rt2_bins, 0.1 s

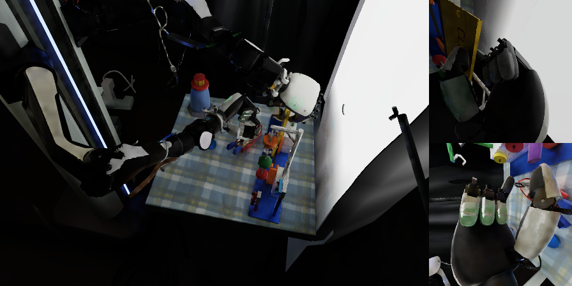R 510 43 105, 53 13 -84, -8 -98 -20, 33, tips 49 107 69, 59 56 80, 27 85 -4, 45 78 -12, 57 81 -32. L 589 0 217, -4 -25 -97, 100 -8 -2, 6, tips 38 -89 70, 39 -60 75, 18 -76 6, 34 -76 -8, 48 -75 -21. Camera 505 -573 815, -13 59 -79, 98 21 0

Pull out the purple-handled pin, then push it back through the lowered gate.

0 130 128 127 128 127 128 149 128 128 128 128 128 128 128 128 128 128 128 128 128 128 128 128 128 128 128 128 129 255 128 128 128 128 128 128 128 128 128 128 128 128 128 128 128
